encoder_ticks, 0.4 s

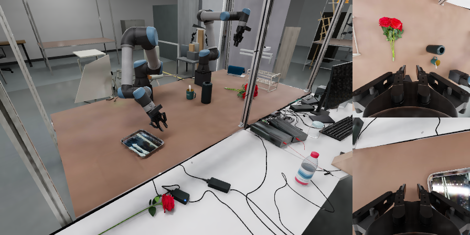R joints -218 -45 105 -158 -58 -39, 656 -581 100, 42 34 -84, 13 -94 -32, 30. L joints -182 -108 108 -91 -106 -4, 368 456 499, 1 -28 -96, 3 -96 28, 28. Camera 1535 -1110 777, -70 51 -51, 59 81 -1
-435,1535,3238,256,1384,1604,30,-17,823,3273,1015,841,2007,28

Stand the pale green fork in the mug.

-567,1615,3190,142,1380,1406,30,-17,823,3273,1015,841,2007,28
